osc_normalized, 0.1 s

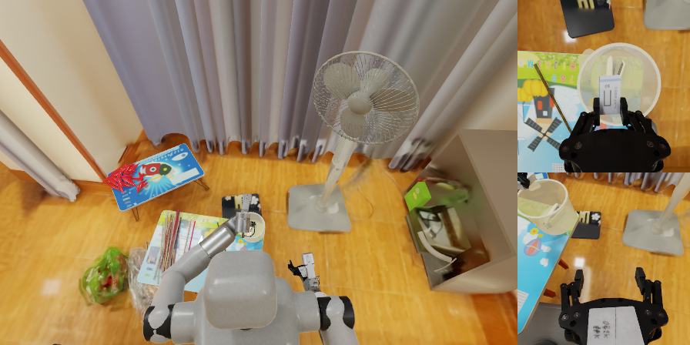R 264 -227 186, 81 13 -57, 16 -99 1, 70. L 470 3 156, 39 -5 -92, -12 -99 0, 26. Camera -103 -13 1482, 55 -4 -84, -5 -100 1

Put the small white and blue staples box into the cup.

[0.000, 0.000, 0.000, 0.000, 0.000, 0.000, -1.00, 0.062, -0.060, -0.038, -0.005, 0.014, -0.029, 0.58]
